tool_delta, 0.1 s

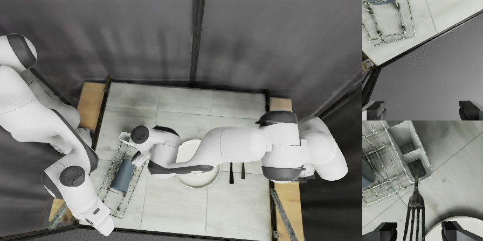R -113 1077 247, 7 100 3, 68 -7 73, 45. L -309 942 -56, -2 87 -50, 85 -25 -47, 76. Camera 1234, 1 94 34, 100 -2 0

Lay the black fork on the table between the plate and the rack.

R508494521502501499504 L500500500500500500501
